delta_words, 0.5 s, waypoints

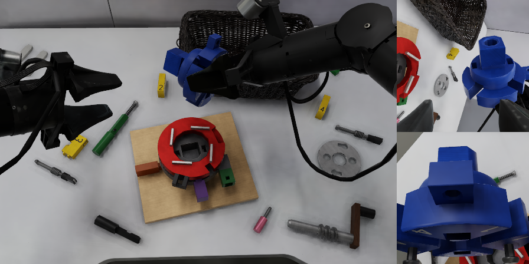R 25 443 352, -81 55 19, 50 51 70, 93. L -123 425 299, 74 45 50, 34 -89 30, 46. Camera 698, 1 87 50, 100 -1 0

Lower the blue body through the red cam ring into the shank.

R left 9 down 13 near 5 tipnear 20 cw 10 tipleft 1 close 41 L left 19 down 19 near 24 tipaway 1 ccw 2 tipleft 5 open 1
